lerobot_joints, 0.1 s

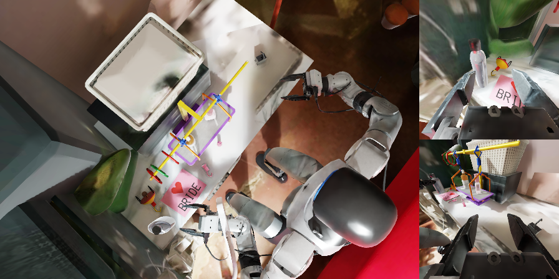R joints 2 -54 24 31 61 -39 55, 252 -242 127, 73 66 -18, 67 -74 -2, 50. L joints 6 47 -43 -9 -35 -29 69, 244 261 98, 83 53 -18, 54 -84 1, 61. Camera 246 141 1170, 8 -11 -99, -78 -63 0
{"right_j1.pos": 1.8, "right_j2.pos": -54.1, "right_j3.pos": 23.9, "right_j4.pos": 30.8, "right_j5.pos": 61.5, "right_j6.pos": -39.1, "right_j7.pos": 55.1, "right_grip.pos": 60, "left_j1.pos": 5.9, "left_j2.pos": 47.2, "left_j3.pos": -42.6, "left_j4.pos": -8.6, "left_j5.pos": -34.9, "left_j6.pos": -29.2, "left_j7.pos": 68.7, "left_grip.pos": 74}

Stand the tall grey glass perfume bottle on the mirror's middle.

{"right_j1.pos": 1.8, "right_j2.pos": -54.1, "right_j3.pos": 23.9, "right_j4.pos": 30.8, "right_j5.pos": 61.5, "right_j6.pos": -39.1, "right_j7.pos": 55.1, "right_grip.pos": 61, "left_j1.pos": 5.8, "left_j2.pos": 46.3, "left_j3.pos": -41.2, "left_j4.pos": -5.0, "left_j5.pos": -36.1, "left_j6.pos": -30.4, "left_j7.pos": 69.0, "left_grip.pos": 74}
